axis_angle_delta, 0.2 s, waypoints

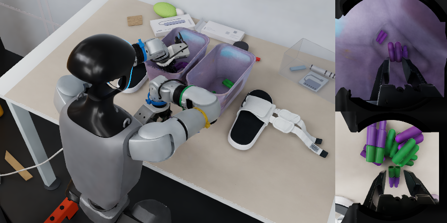R 232 3 20, -1 0 -100, 21 98 0, 41. L 448 90 67, 54 -8 -84, -60 -73 -32, 26. Camera -405 -450 929, 57 37 -74, 55 -83 0

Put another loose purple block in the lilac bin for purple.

right position: -0.1 -0.1 -0.7; rotation: -0.20 0.96 -0.18 0.4; gripper: 4.1
left position: -0.3 1.3 -2.0; rotation: 0.97 0.22 0.07 4.0; gripper: 0.0
